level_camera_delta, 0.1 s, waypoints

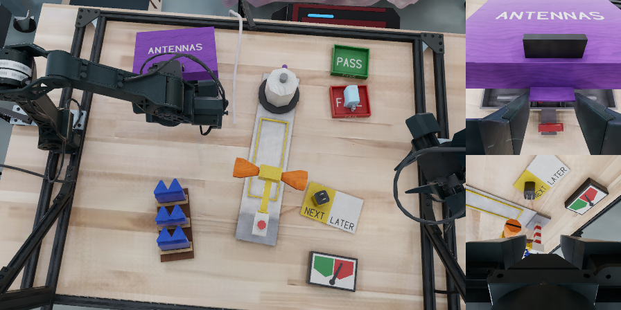R 328 724 151, -54 82 -20, 35 0 -94, 41. L -129 872 400, -6 77 63, 100 0 9, 40. Camera 964, 0 97 26, 100 0 0

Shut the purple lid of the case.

R500501500500500500501 L500523493499500501494
